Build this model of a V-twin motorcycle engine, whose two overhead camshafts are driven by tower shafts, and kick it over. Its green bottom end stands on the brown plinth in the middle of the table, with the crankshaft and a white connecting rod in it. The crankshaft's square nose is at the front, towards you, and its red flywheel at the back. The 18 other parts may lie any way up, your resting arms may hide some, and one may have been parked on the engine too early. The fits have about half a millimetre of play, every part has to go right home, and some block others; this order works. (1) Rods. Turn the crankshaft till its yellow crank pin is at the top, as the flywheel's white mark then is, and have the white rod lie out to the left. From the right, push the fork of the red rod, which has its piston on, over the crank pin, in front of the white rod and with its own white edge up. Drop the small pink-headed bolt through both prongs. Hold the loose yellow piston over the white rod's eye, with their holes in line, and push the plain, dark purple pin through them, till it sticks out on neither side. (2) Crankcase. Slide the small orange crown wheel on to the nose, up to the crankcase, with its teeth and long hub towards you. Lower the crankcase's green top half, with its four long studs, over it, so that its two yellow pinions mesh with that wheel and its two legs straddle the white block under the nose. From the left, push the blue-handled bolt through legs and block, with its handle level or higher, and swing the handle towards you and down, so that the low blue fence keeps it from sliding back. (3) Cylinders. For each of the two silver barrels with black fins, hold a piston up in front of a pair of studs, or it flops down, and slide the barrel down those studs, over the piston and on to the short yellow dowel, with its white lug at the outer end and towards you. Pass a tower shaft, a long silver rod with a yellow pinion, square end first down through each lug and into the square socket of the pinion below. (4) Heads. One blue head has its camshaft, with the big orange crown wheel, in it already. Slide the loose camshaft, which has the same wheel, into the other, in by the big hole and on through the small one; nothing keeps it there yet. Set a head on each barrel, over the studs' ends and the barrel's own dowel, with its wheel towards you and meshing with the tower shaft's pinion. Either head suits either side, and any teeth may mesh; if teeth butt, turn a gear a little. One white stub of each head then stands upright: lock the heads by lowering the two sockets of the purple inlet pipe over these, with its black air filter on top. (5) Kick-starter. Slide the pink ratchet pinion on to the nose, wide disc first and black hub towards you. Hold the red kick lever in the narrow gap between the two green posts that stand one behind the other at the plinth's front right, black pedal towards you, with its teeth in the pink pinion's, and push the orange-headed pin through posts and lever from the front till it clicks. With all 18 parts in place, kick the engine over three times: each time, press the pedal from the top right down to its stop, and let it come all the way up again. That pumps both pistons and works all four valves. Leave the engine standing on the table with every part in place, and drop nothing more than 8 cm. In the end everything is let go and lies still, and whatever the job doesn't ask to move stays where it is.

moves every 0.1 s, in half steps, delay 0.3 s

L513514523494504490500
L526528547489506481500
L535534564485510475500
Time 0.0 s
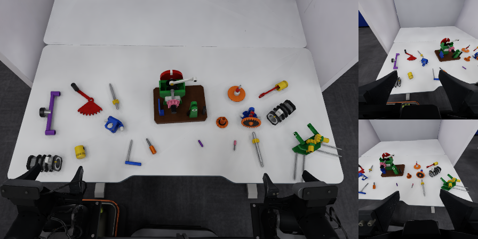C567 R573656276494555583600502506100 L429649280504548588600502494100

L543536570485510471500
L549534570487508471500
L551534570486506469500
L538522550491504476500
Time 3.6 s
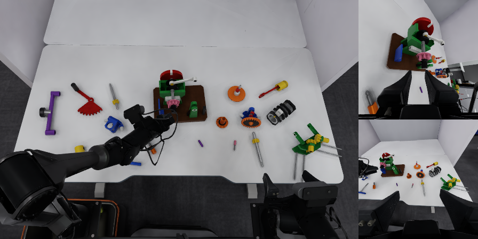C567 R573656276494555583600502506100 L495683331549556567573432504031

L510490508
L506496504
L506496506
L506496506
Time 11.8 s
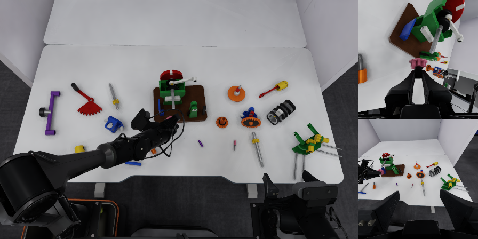C567 R573656276494555583600502506100 L500688322547574548558433546017

L509510480451492484490
L511514479449492484490
L513516477447492483490
L513516477447492483490
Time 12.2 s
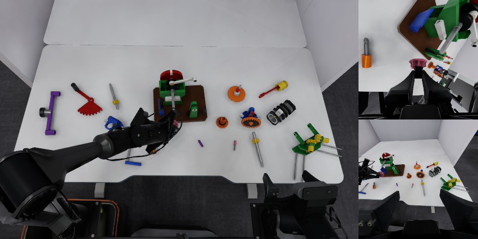C567 R573656276494555583600502506100 L500689320551580532551442564017

L513516477449492480490
L513516475449492480490
L513516475449492478490
L513516477451494476490
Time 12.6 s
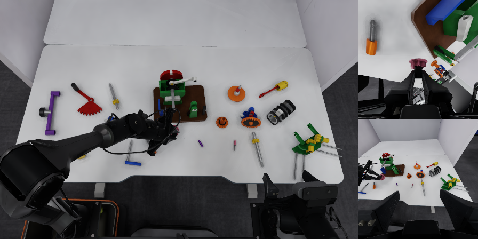C567 R573656276494555583600502506100 L501692317556582514542457580017

L511514477451494476490
L511512479453494474490
L511508479453494474490
L511508479455496474490
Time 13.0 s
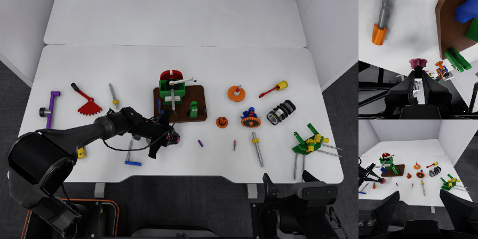C567 R573656276494555583600502506100 L502697314564577497534476591017

L511508485467498480490
L510508492479500485490
L510506496487500489490
L508508498490500490490
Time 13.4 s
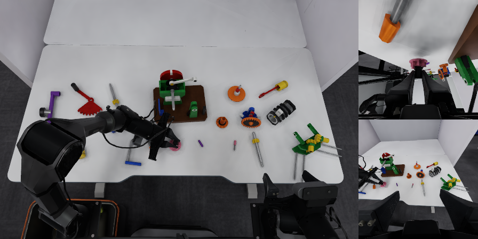C567 R573656276494555583600502506100 L502700310572568483528494596017

L508502498492500490490
L506504498492500492490
L506506498494502492490
L504504498494502494490
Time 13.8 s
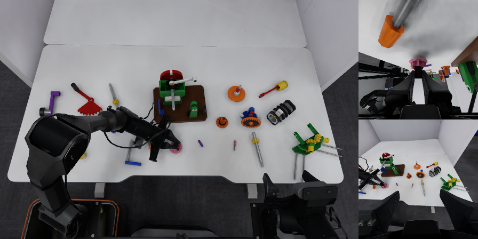C567 R573656276494555583600502506100 L503703310573566482527496596017

L504498498494502494490
L506492498494500494490
L506492498494500494490
L506492498494500494490
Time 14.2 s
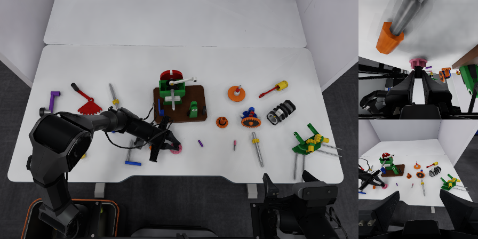C567 R573656276494555583600502506100 L503705310573566481528497596017

L506492498494500492490
L504494500496500494490
L504496500
hold
hold
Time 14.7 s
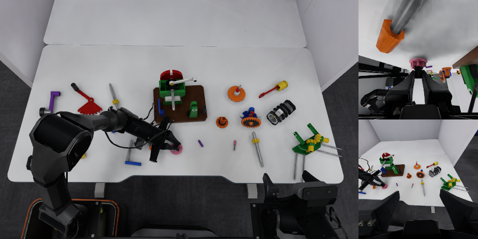C567 R573656276494555583600502506100 L503704310574564480528498596017

hold
hold
hold
L500502500
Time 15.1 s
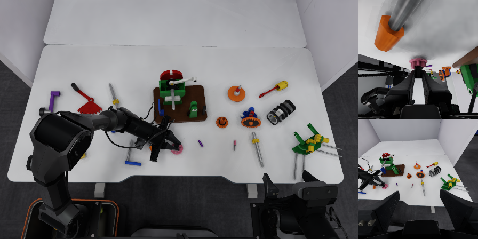C567 R573656276494555583600502506100 L504704310575563480528498596017

L500504500
L500506500500502500490
L498506500
L498506502
L498504502
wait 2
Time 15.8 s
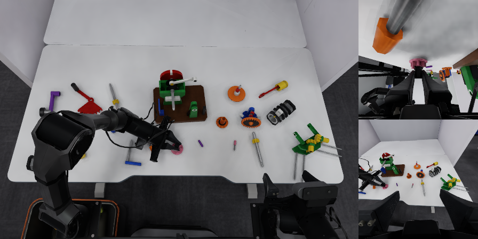C567 R573656276494555583600502506100 L504705310575563479528499596017

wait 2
L500502498502502500525
L500502498502502500525
L500502498500502500519
hold
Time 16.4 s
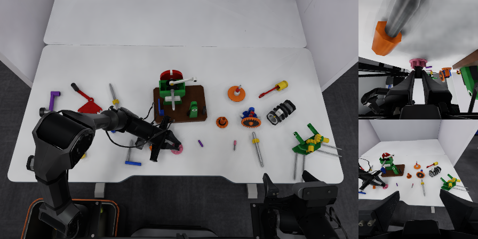C567 R573656276494555583600502506100 L504705310575563479528498596022

hold
hold
hold
hold
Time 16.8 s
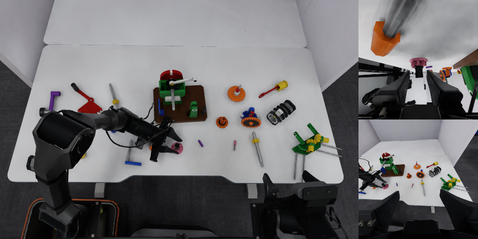C567 R573656276494555583600502506100 L504705310575563479529498596040

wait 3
R511496527492510506500 L488490503
R523492553485520511500 L474480507
R527488559485522513500 L472476507
R531484569485524513500 L474470505506502502500
R534482574485526515500 L478466503512506501500
R533484568486524511500 L482470501512506501500
R534488572486526511500 L484468499518508501500
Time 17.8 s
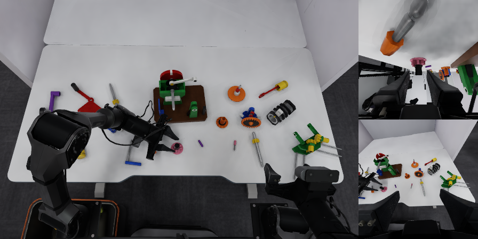C567 R576656284497564577599509497100 L500703311575563479530497595040

R534492576485526511500 L488468497524510501500
R534494576485526511500 L488468497526510501500
R534498580486526511460 L486472499528510503500
R534504582488524511460 L484474503530510505500
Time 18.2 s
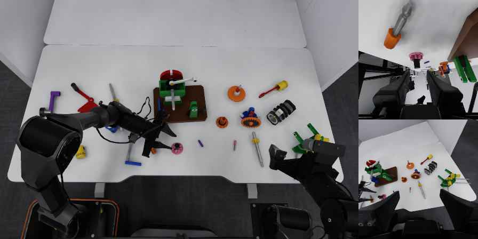C567 R580656296501572569597516482100 L498697312574565481534488593040

R536508586486526511471 L484474503530510505500
R529504563492520506490 L486484503522506503500
R529508561492518504500 L486486501522506503492
R529516567492520506500 L484482503524506503492
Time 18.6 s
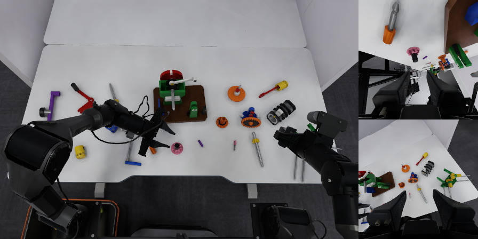C567 R585657308504579561592520467059 L497691313573567487540474588040

R534516580490522506500 L484478503528508505500
R529514563494518506500 L486482503524506503500
R529518563494518504500 L484484505524506505500
R529522567494518504500 L484482503526508505500
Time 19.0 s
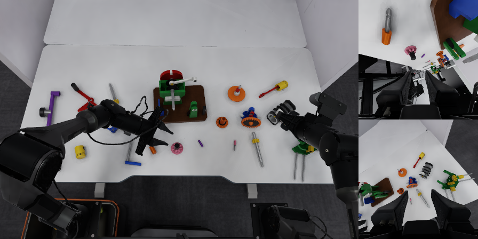C567 R588661319507583555587522456056 L495687313572569491544464582033

R532528577492520506500 L480476505530508505500
R527522559494516504500 L484482505524506503500
R527526557494516504500 L484482505524506503500
R529532561494518504500 L482482505526506505500
